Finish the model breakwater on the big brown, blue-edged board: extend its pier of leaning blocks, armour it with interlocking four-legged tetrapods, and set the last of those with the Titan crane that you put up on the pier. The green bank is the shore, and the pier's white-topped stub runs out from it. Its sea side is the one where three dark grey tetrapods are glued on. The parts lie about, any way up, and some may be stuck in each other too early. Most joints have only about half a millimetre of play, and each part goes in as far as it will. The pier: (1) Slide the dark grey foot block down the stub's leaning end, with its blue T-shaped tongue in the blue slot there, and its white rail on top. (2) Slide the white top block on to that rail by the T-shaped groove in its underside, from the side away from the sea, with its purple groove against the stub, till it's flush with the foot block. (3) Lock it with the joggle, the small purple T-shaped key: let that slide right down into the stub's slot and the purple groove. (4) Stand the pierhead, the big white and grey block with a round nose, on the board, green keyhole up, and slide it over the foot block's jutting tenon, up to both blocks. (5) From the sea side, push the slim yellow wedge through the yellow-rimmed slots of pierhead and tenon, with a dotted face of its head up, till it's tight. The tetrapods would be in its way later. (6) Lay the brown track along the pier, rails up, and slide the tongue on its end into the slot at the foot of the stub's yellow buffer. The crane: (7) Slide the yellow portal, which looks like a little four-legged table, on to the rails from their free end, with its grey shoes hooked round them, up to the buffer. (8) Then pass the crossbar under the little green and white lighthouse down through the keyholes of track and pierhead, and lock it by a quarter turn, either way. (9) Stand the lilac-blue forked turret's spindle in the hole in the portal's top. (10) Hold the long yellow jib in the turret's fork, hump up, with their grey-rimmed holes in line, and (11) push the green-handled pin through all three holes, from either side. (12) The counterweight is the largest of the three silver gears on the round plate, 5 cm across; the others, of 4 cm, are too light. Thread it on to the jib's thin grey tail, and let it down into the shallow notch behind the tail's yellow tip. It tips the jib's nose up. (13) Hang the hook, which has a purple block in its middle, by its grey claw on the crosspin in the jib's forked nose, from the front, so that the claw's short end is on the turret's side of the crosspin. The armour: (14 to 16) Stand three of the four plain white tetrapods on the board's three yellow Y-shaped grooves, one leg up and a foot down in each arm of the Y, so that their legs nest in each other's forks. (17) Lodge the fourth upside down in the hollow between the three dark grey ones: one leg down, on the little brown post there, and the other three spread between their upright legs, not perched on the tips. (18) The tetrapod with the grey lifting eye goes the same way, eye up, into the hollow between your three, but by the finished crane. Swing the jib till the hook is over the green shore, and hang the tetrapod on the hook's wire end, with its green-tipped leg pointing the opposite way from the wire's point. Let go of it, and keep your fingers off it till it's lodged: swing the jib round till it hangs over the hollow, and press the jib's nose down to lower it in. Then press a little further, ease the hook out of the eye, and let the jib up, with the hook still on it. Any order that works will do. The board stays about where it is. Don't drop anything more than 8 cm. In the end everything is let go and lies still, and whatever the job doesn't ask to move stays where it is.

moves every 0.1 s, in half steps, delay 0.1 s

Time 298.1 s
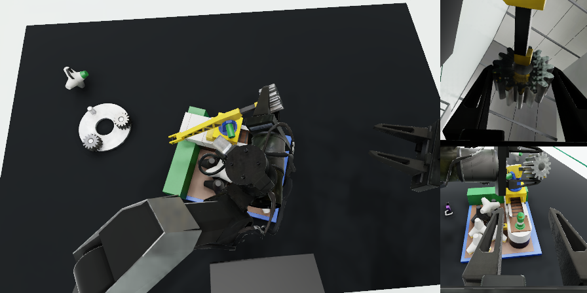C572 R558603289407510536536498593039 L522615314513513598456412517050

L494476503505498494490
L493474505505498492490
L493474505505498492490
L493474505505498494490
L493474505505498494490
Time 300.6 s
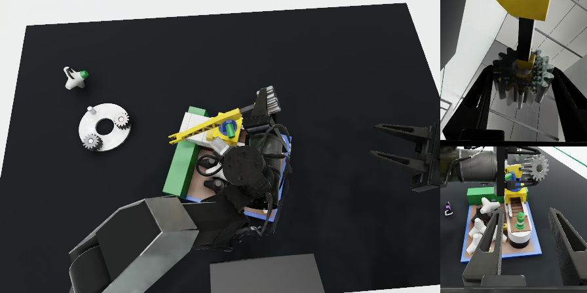C572 R558603289407510536536498593039 L521617314513514598456412518050

L484478505507498493490
L480480502505498494490
L478482502505498494490
L480478502505498492490
L482478502507498493490
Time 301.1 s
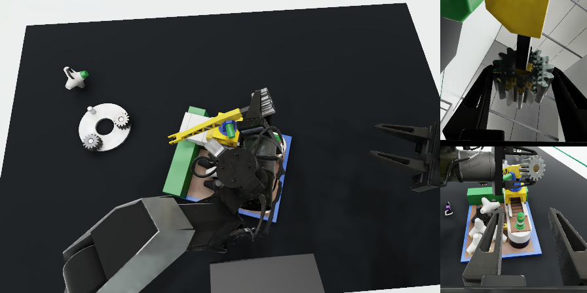C572 R558603289407510536536498593039 L518618314513514598456412518050

L482480500507500493490
L482480502505500494490
L480480502505498494490
L480478502505498492490
L482480502505498492490
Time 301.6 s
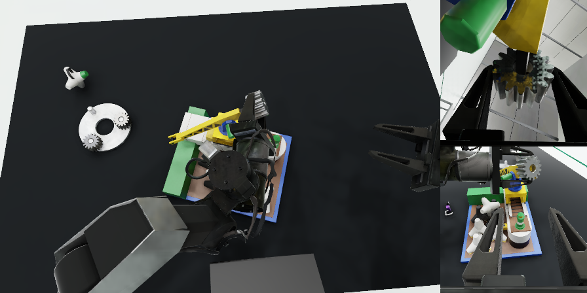C572 R558603289407510536536498593039 L515619313513514598456412518050

L482480502507498495490
L480480502507498495490
L482482502507498495490
L484480503507498495490
L486480503505498492490
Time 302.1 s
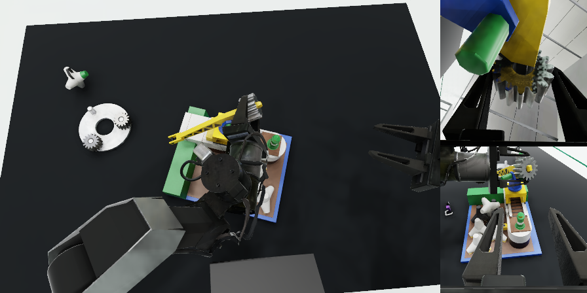C572 R558603289407510536536498593039 L512621312513513598456412518050

L486480503505500492490
L484478503507500495490
L482478502507498495490
L484478503505496494490
L482480504505496494490
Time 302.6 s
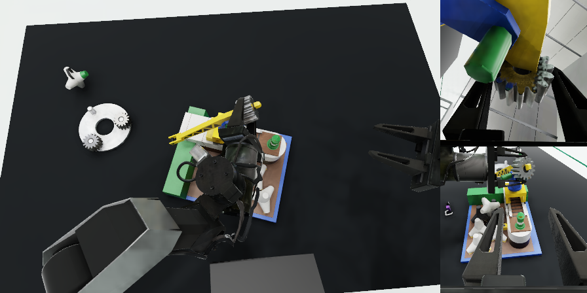C572 R558603289407510536536498593039 L511621312514513598456412518050

L482482504505498494490
L480484504505496494490
L500500500500500500490
L500500500
hold
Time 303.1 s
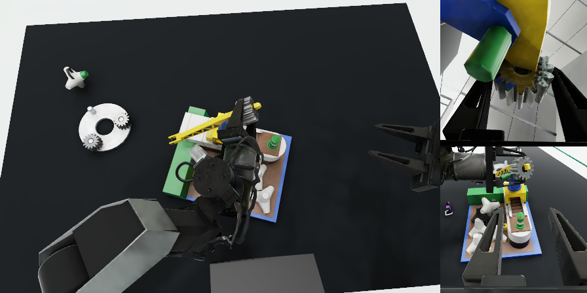C572 R558603289407510536536498593039 L511621311517513598455412519050

L496498502
L496496502
L496498504500500502490
L498498504
L499500506497500508490
L499504506497500514490
L499506506496500522490
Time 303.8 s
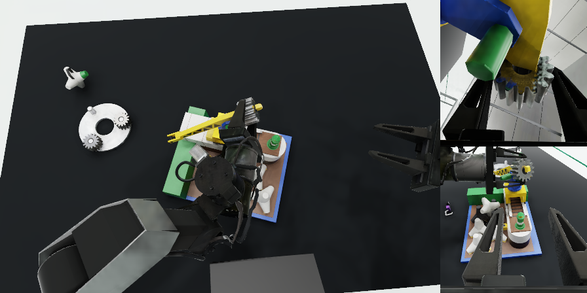C572 R558603289407510536536498593039 L512622311517515597461410520050

L501510506493500528490
L503512506491500533490
L503516506490500539490
L503518506492500543490
L501520506492500545490
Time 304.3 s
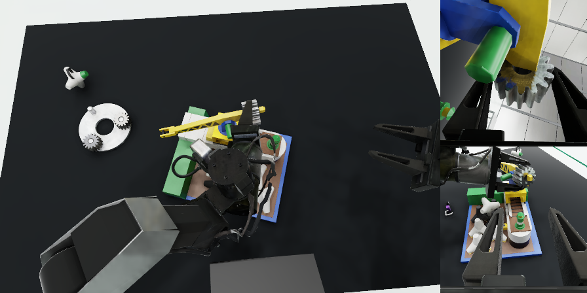C572 R558603289407510536536498593039 L513626312512526596493404527050

L499520506492498543490
L499518506492496541490
L498516504495498536490
L498512504495498530490
L496506504496498520490
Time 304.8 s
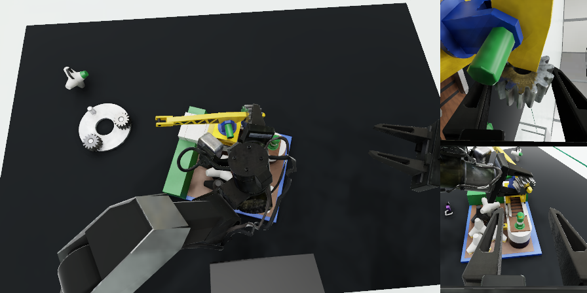C572 R558603289407510536536498593039 L514631312500535594527410533050

L496504504497498514490
L496502504499498512490
L496502504499498508490
L496500504
L496498504
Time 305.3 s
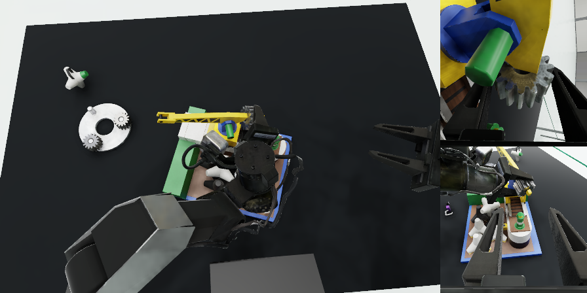C572 R558603289407510536536498593039 L514632312498536593534413534050

L496498504
L496500504
L496498504
L496498504
L496500504
L496498504
L496498504
L496498504
L496498504
L496498504
L496498502
L496498502
L498498502
hold
L496498502
L496498502
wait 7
L498498502502500500515
L498498502502500500515
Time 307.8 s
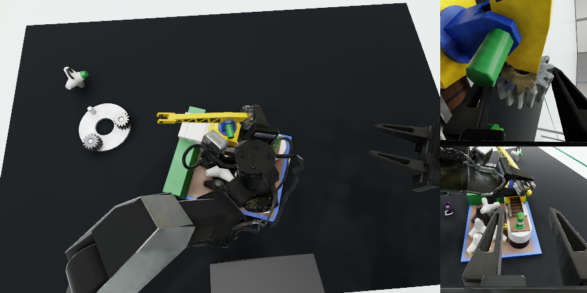C572 R558603289407510536536498593039 L513632312497536593535413534051

L500500502500500498512
L510506495
L513508493498506500500
L513508493498506502500
L515498465
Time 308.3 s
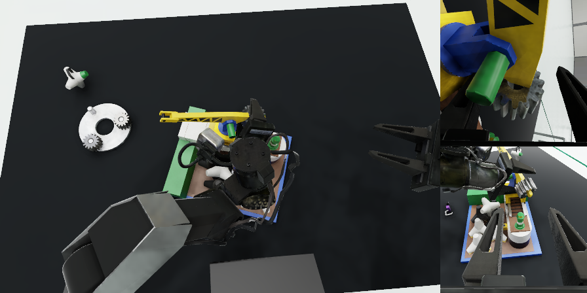C572 R558603289407510536536498593039 L511630313495534594533412534064

L518488437
L525472404500508500500
L524462388500508500500
L498454407504514498494
L472446435508522497494
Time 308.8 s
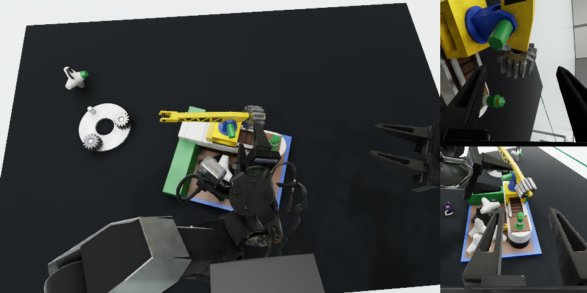C572 R558603289407510536536498593039 L512623294496534594535412533062

L430452496510528495492
L408458538512532495495
L382468542510530497493
L380472521509532495495
L387478486503534494493
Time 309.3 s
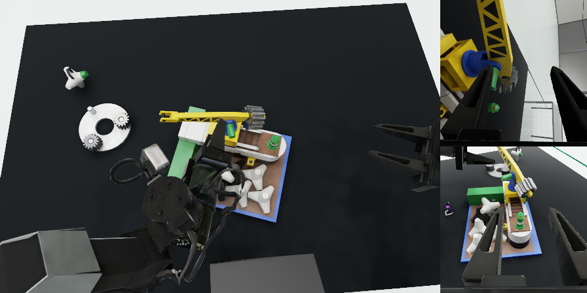C572 R558603289407510536536498593039 L491614299524524594537408513050

L389482464501534494494
L407488439497534494493
L418496426495530493495
L469508469494522495500
L506518521496510498500
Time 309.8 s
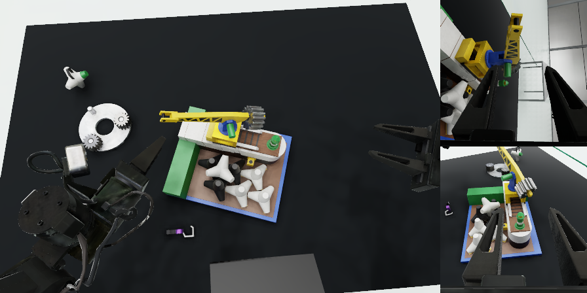C572 R558603289407510536536498593039 L469611289548522585535406504041

L536528541494510497500
L541538540492506501500
L536532527494506501500
L531526515496506500500
L522518504496506500500
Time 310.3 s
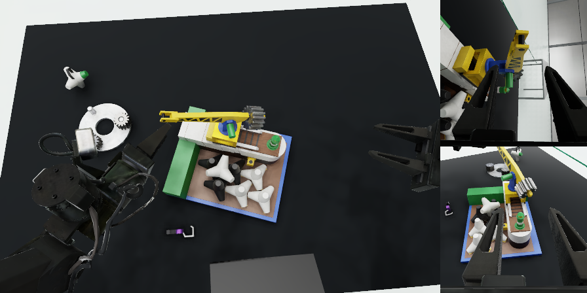C572 R558603289407510536536498593039 L474615297550522584534406504041

L518514500496506500500
L514510497496504500500
L514512495496506500500
L514512495496506500500
L514512495496506500500
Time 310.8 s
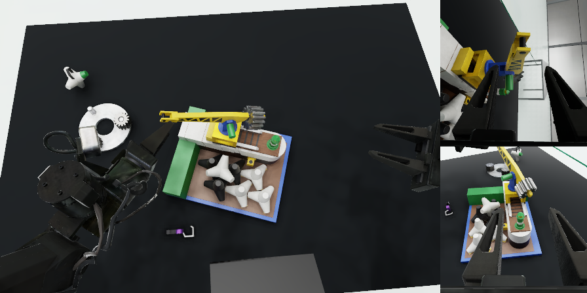C572 R558603289407510536536498593039 L475615298550522584534406504041

L514512495496506500500
L512512495496504500500
L514512495496504500500
L514512495496506500500
L514512495496506500500
L512512495496506500500
L514512495496506500500
L514512495496506500500
L514512495496506500500
L512512495496504500500
L512512495496504500500
L514512495496506500500
L514512495496506500500
L512512495496506500500
L512512495496506500500
L514512495496506500500
L512512495496504500500
L512512495496504500500
L514512495496506500500
L528520505492508501500
L543530512490510503500
L547532518490510503500
L544534520492508503500
L536528519494506503500
L535526515494506501500
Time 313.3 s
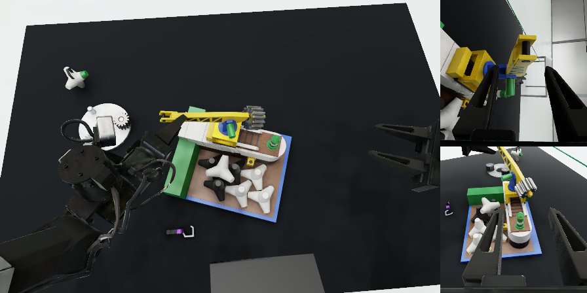C572 R558603289407510536536498593039 L481618303552526582536407506041

L529522511494506499500
L526520506496506500500
L520518500496506500500
L516516495496506500500
L514512495496506500460
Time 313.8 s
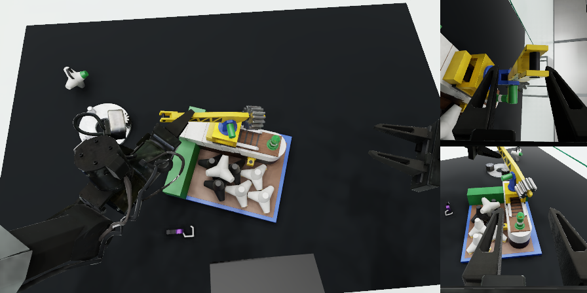C572 R558603289407510536536498593039 L483619305552526581537407507034

L514512495496506500460
L514512495496506500474
L515512493496506500482
L517512493496506500482
L515512493496506500482
L515512493496506500490
L515512493496506500490
L515512493496506500490
L515512493496506500490
L515512493496506500490
L512512495
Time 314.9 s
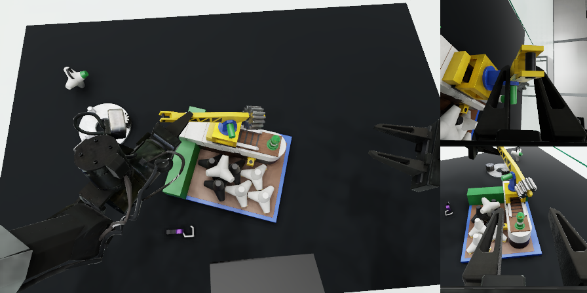C572 R558603289407510536536498593039 L483619306552526581537407506019

L512512495
L510510495
L510510495
L510510495
L510510495
L510510495
L509510491498498500490
L507510487498492500490
L506510478498478500490
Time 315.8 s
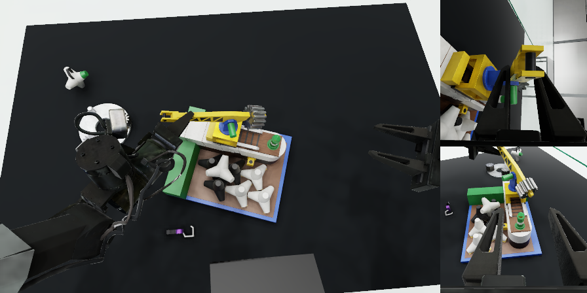C572 R558603289407510536536498593039 L484619305548526584536407508019

L507510470498468498490
L511510465500464498490
L513510467500462500490
L514508475498474500490
L512508483498486500490
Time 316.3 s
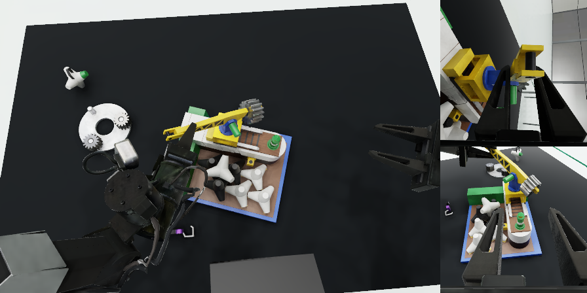C572 R558603289407510536536498593039 L485620299523525594531406517019

L505508490
L505508492
L503508494
L503508494
L503508494
L503508494
L503508494
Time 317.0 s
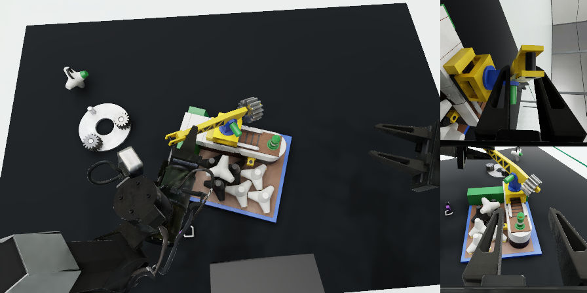C572 R558603289407510536536498593039 L485620299520525595529406518019

L502506496
L502506498
L502506498
L502506498
L502506498
L502506498
L502506498
L502506498
L502506498
L502504498
L500504498
L500506498
L502506498
L502506498
L500504498
L500504498
L500506498
L500504498
L498500500500500500523
L496498502500500498523
L494496503502498498517
L487484509504494496500
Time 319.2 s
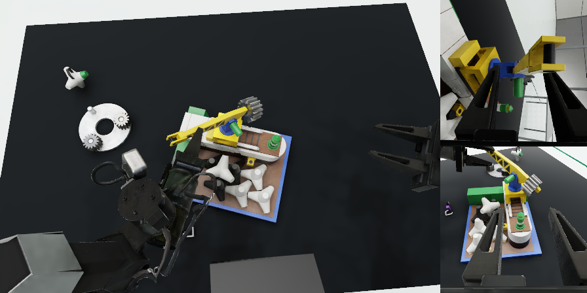C572 R558603289407510536536498593039 L487622297523527594531407519041

L485482509504494496500
L485482511506494497500
L478472482506492497500
L470464451506492497500
L483474438497504506505
L497480445491512515505
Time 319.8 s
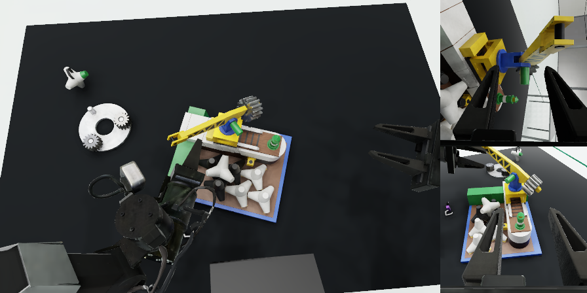C572 R558603289407510536536498593039 L487623288524531592536409521043

L505496466484518523510
L512508483480520526508
L507508491479520528512
L503504488480522526508
L492500481480522526511
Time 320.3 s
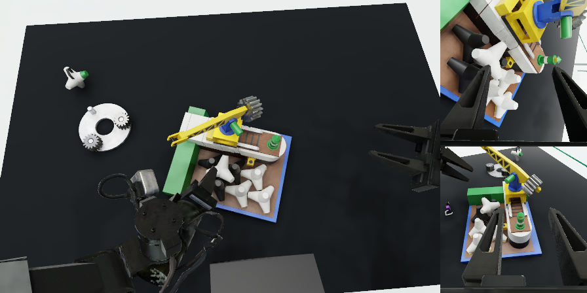C572 R558603289407510536536498593039 L491632278531559574567431528059

L484498478480522526508
L478504478476524526512
L474512480473524530508
L465530483467524533511
L465546485459528534508
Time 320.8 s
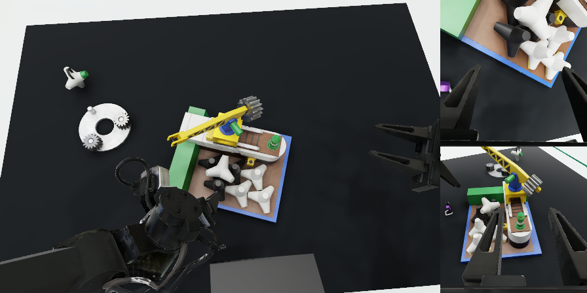C572 R558603289407510536536498593039 L485642265525589539592466519079

L456554480451526534511
L452552476447524531508
L452538476449518526505
L456526478454512520500
L471528491473504512500
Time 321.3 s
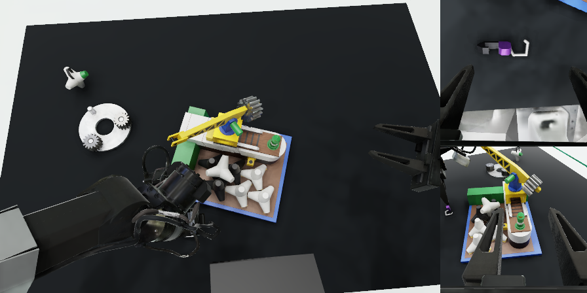C572 R558603289407510536536498593039 L475653254506599492600495506088

L484536503490498505500
L495532510
L499522514
L502508518506496497500
L500500518506496497500
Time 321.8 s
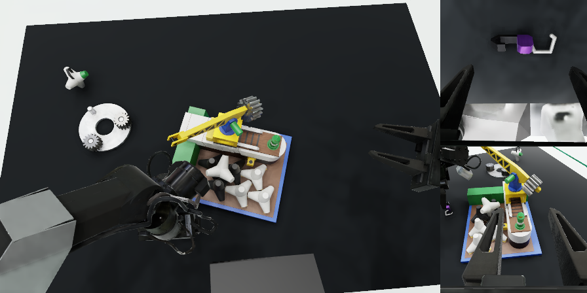C572 R558603289407510536536498593039 L473659252502599483600499505088

L500496520508496497500
L500496520508496497500
L502496522508496497500
L502494522508496497500
L502494522508494497500
L502494520508494497500
L502494520508496497500
L500494522508496497500
L502494522508496497500
L502494522508494497500
L502494520508494497500
L502494520508496497500
L502494520508496497500
L502494522510496497500
L502494522510494497500
L502494522508494497500
L502494520508496497500
L500494520508496497500
L502494522508494497500
L502494522508494497500
L502494522508496497500
L500494520508496499500
L500494520508494499500
L502494520508496497500
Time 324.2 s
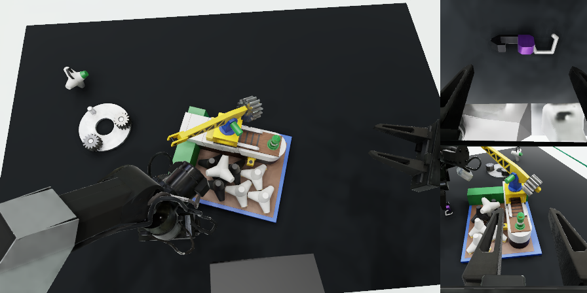C572 R558603289407510536536498593039 L473660251502598482600499505088

L502494522510496497500
L502494522510494497500
L505512531512494495500
L509530539516492495500
L505536531514494497500
L500534518510496499500
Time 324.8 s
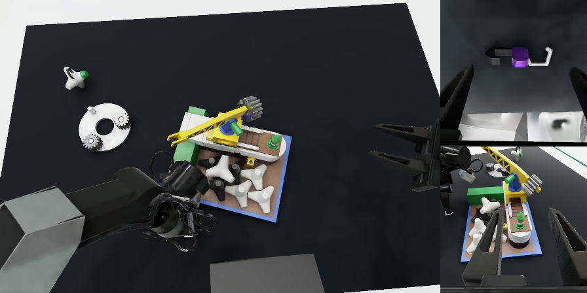C572 R558603289407510536536498593039 L474665254504599487600497506088

L499524516508496499500
L498518518508496499500
L500506520508494499500
L500500520508494499500
L500496522508496497460
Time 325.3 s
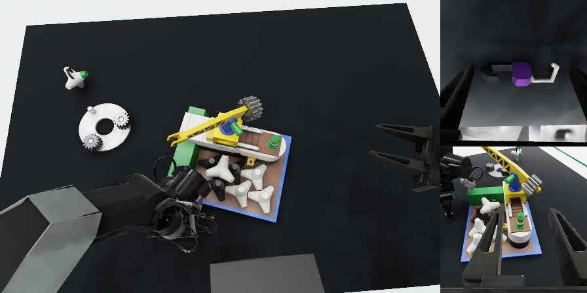C572 R558603289407510536536498593039 L474669253503599486600498506088

L500494522508496497460
L500494524508496499460
L500494524510494499460
L500496522508496497460
L500494522508496497460
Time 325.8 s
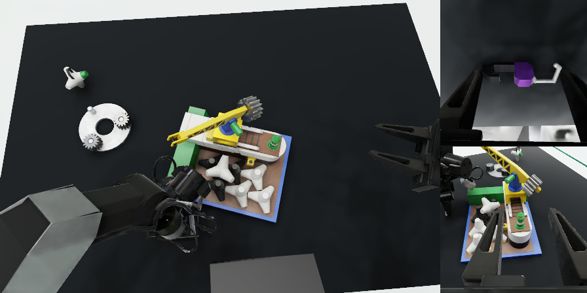C572 R558603289407510536536498593039 L474669253503599486600498506070

L500494524510494497490
L500494524510494499490
L500494524508494499490
L502494524508496497490
L500496522508496497490
L500496522508494499490
L500494524510494499490
L500494524510496497490
L502494522508496497490
L502494524508494497490
L502494524508494497490
L500494524510496499490
L500496522508496499490
L500494522508496497490
L500496522508494497490
L500496524508494499490
L500494524510494499490
L500494522508496497490
L502494522508496497490
L500494524510494499490
L500494524510494499490
L502494522508496497490
L502494524508496497490
L502494524508496497490
L500494524510496497490
R488500501516502495500 L501462514506494497490
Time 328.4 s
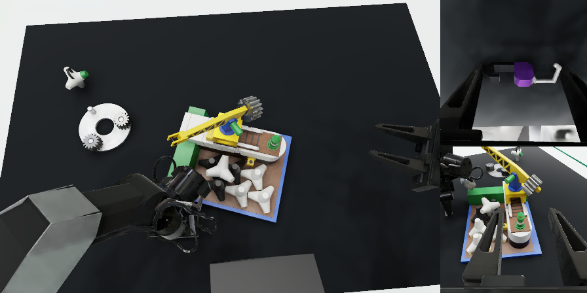C572 R558603290408510537536495593039 L473669252502599485600498506070

R476500504533504493500 L501430506502494496490
R462500497545504486500 L547412536512464479490
R456502494554506479500 L590410570526432462490
R455506486555506473500 L607408582524422454490
R457508482557506469500 L608402576519422447490
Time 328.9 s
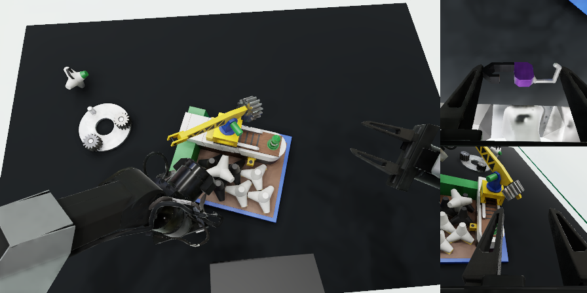C572 R550605290413509548536446576039 L489652258527596495585478548070

R458516478556502463500 L612402574511426443490
R458522474554500457500 L614402571505428440490
R452528472550496452500 L603412565499438444490
R449530469551492448500 L593420555495448445490
R447532465549486444500 L570432546496460455490
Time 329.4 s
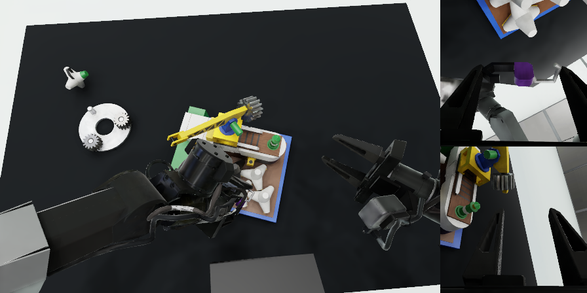C572 R539612286419521555500407536039 L515634269563576514533457584070

R445534459550482440500 L553442537497470464490
R450530455547476442500 L533454533500478474490
R454526454545472444500 L520462528504484482490
R464524457539476451500 L508472523503490490490
R470520459532476459500 L502476522507494493490
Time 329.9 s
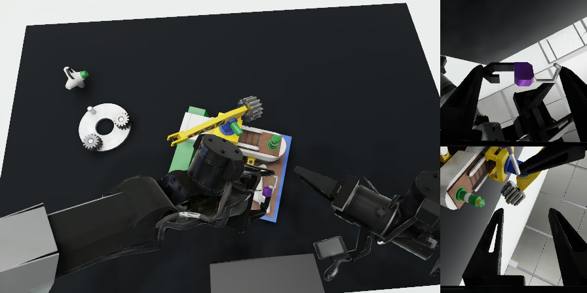C572 R530619276424538553453412495039 L521629271571568518518458589070

R479514468525480468500 L498478524507494495490
R484510474518484476500 L496480522507494495490
R489504485514488483500 L496480522507494495490
R491502489507492491500 L496480522507492495490
R494502495502498496500 L496478524507492495490
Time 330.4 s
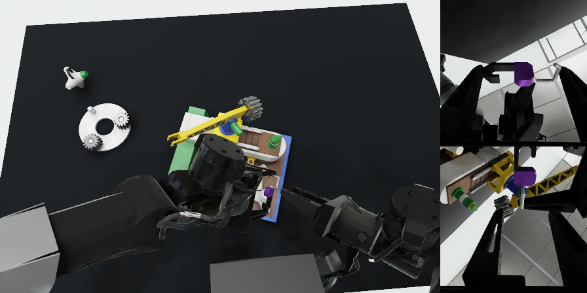C572 R527621271427545551437426476039 L522629271572568518518458589070

R496502498 L496478524507494495490
L496478524507494495490
L496480522507494495490
L496480522507492495490
L496480522507492495490
L496478524507494495490
L496478524507494495490
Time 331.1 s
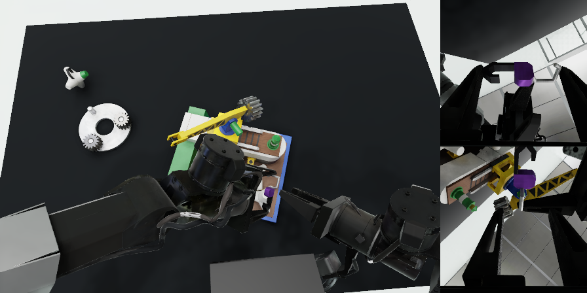C572 R527622271427546551437426475039 L522629271572567518518458589070

L496478524507492495490
L496478524509492495490
L496480524509494495490
L496478524507494495490
L496480524506492497490
L496480524506492497490
L496478524507494495490
L496480522507494495490
